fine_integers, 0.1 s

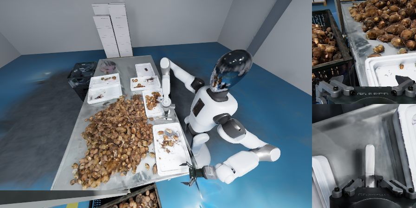R 236 -228 33, -8 3 -100, 31 95 0, 18. L 305 331 142, 79 -22 -57, -26 -96 2, 102. Camera 501 427 1052, -14 -66 -74, -98 21 0
23598,-22785,3254,-4843,-30152,-258,1768,30457,33092,14248,26428,-3418,13879,10172

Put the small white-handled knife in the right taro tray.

21741,-23106,8648,-7145,-29685,-337,0,30457,33092,14248,26428,-3418,13879,10180
